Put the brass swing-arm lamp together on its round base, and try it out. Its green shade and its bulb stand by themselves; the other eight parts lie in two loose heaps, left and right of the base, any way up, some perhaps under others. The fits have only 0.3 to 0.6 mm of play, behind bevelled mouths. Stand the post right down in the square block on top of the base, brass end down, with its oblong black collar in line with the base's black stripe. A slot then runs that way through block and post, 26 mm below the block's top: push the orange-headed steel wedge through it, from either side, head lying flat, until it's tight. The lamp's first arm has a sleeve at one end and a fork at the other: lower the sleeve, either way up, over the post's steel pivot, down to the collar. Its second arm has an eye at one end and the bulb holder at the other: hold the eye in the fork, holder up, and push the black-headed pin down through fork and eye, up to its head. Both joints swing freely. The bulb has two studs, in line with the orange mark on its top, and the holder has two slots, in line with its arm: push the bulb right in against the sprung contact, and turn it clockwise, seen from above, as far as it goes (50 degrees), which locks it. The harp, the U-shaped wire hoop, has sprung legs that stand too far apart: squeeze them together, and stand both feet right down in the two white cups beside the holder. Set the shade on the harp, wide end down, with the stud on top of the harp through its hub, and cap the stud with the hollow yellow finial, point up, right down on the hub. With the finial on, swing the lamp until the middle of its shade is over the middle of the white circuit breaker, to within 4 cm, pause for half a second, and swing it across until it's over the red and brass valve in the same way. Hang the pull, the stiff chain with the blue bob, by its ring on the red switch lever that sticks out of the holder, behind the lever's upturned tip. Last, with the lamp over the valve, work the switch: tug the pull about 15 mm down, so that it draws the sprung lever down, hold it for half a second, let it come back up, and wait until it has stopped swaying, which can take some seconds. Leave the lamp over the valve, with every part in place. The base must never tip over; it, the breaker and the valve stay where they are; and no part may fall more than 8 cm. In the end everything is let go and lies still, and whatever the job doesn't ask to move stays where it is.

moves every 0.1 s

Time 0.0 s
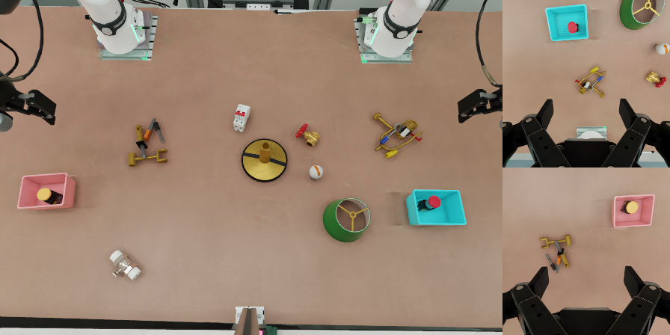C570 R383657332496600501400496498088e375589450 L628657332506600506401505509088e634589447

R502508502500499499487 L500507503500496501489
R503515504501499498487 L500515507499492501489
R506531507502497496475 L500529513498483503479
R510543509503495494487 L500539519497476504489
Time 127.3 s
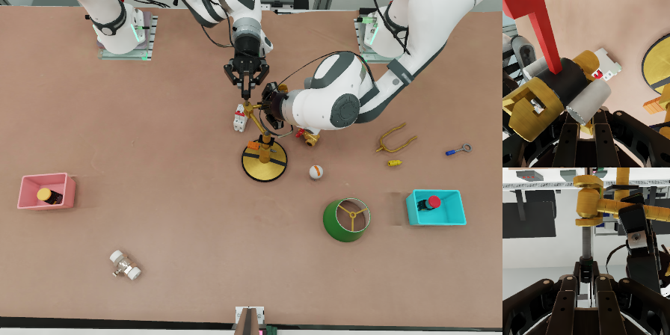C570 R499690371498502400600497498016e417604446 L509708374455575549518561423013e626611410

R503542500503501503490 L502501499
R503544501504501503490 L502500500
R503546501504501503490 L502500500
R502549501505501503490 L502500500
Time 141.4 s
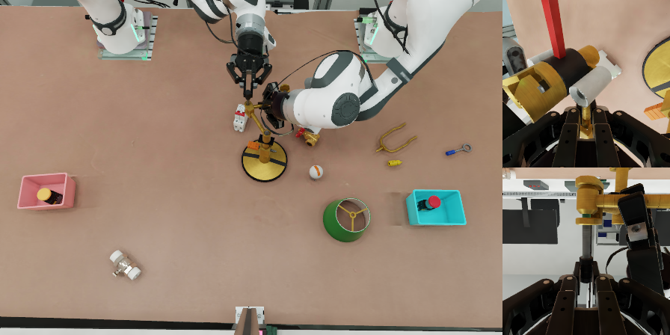C570 R500691371496509401600501496016e416603447 L510711376455575548517561422013e626611411

R502511499
R502514498
R502517498
R502519498
R502522498
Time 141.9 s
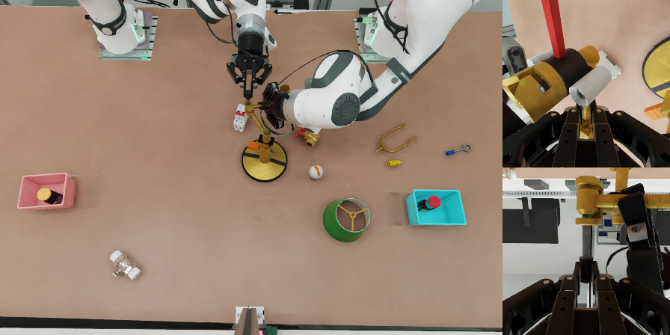C570 R500691371495509400600501495016e416603446 L510711376455575548517561422013e626611411

R502525498
R502527498
R502530497
R502533497501498499490
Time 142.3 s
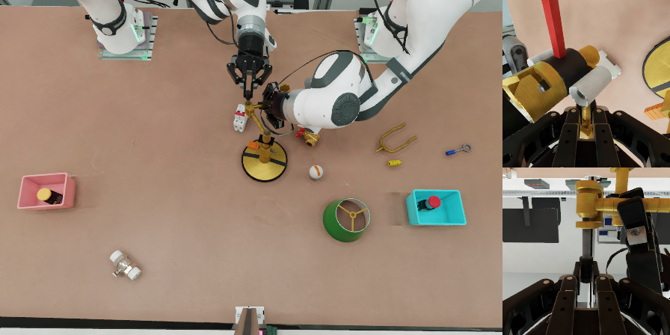C570 R500692371495507400600501495016e417604446 L510711376455575548517561422013e626611411

R502531497
R500500500500500500490
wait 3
R499507500 L500502501
R499514501502499500490 L501503502
R499521501503498500490 L501503502
R498527502504498500490 L501503502
R498534502505497500490 L501503502
R497541503506497500490 L501503502
R499540505505497501490 L499504499498500501490
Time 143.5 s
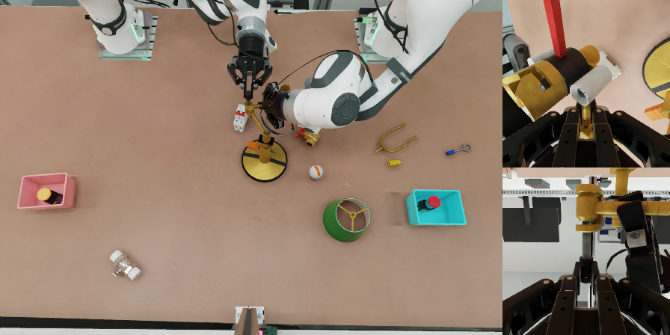C570 R500693371494507400600501494016e418605446 L510711376455575548517561422013e626610411

R500540507503497503490 L497504497497500502490
R498540507503492501490 L500503497497500500490
R495540507503488499490 L503501497497499498490
R493540505505485497490 L504501499499499496490
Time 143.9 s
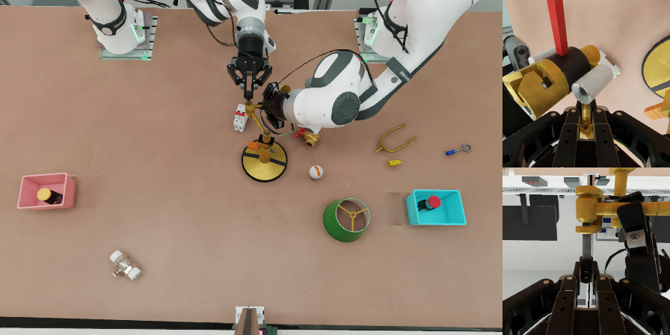C570 R501693372497505400600501497016e418605446 L510712376455575548516560421013e626610411

R491539502507485496490 L505500501501499495490
R491535498510488498490 L504500503503499496490
R492517495507493500490 L502500505505499497490
R494511495506499502490 L499501506505499500490
